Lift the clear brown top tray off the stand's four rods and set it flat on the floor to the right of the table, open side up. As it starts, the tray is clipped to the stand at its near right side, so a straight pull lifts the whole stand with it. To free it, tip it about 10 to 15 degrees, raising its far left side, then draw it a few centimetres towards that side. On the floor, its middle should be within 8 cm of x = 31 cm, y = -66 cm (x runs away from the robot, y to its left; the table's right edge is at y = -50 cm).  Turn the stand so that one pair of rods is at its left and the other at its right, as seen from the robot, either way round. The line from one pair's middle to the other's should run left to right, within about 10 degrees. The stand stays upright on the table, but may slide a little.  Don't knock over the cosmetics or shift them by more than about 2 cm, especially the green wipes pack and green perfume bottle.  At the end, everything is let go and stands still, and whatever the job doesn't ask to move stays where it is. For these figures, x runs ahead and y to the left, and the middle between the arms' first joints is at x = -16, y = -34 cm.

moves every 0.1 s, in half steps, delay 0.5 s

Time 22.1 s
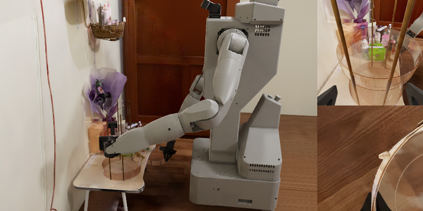C520 R515801767475593472421497561006e583657790 L448675602492529595600499509089e555625555

R502504500
R500506500
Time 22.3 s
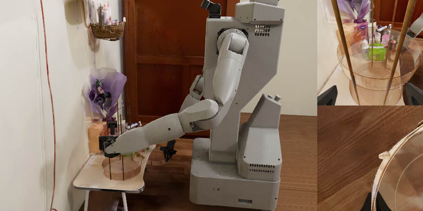C520 R515801767475593472421497561006e583657790 L448674602492529595600500509089e555625555

R500508498
R499508496
R499506494
R499506496
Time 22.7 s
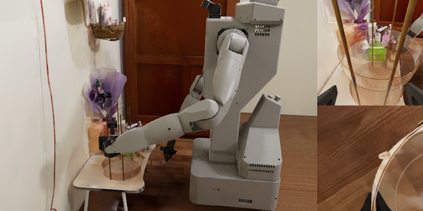C520 R515801767475593472421497561006e583657789 L447674602492529595600500509089e555625555

R499508496
R498508498
